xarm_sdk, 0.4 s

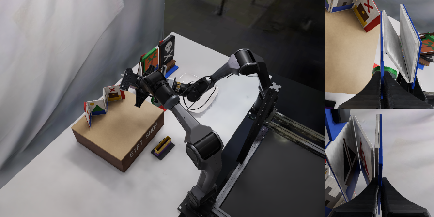R 438 79 299, 80 51 31, 26 -77 58, 2. L 399 149 340, 57 -32 -76, 20 -84 50, 2. Camera -109 693 1158, 36 -49 -79, -81 -59 0
right.set_servo_cartesian([438.0, 79.1, 299.0, 62.2, -48.6, 144.0])
right.set_gripper_position(19)
left.set_servo_cartesian([398.9, 148.7, 339.9, 146.3, -24.5, 29.0])
left.set_gripper_position(21)

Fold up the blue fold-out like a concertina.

right.set_servo_cartesian([432.6, 90.8, 293.0, 62.5, -46.7, 143.1])
right.set_gripper_position(0)
left.set_servo_cartesian([404.4, 141.6, 353.5, 139.6, -22.1, 34.2])
left.set_gripper_position(0)
